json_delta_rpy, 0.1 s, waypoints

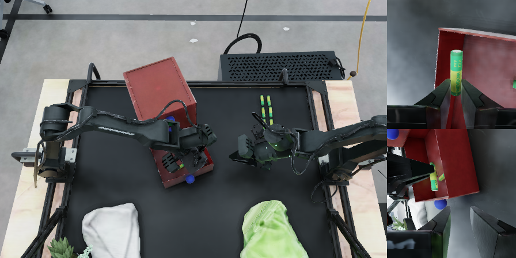R 25 -126 97, 1 83 -56, 0 -56 -83, 19. L 51 -12 78, 15 -46 -88, -44 76 -47, 9. Camera -309 -5 1037, 42 1 -91, 1 -100 -1

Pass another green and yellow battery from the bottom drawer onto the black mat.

{"right": {"position": {"x": -1.5, "y": 12.9, "z": 6.5}, "rotation": {"roll": 6.1, "pitch": 0.2, "yaw": -0.1}, "grip": 0.24}, "left": {"position": {"x": -0.7, "y": -8.4, "z": 13.1}, "rotation": {"roll": -5.3, "pitch": -3.8, "yaw": -7.0}, "grip": 0.00}}
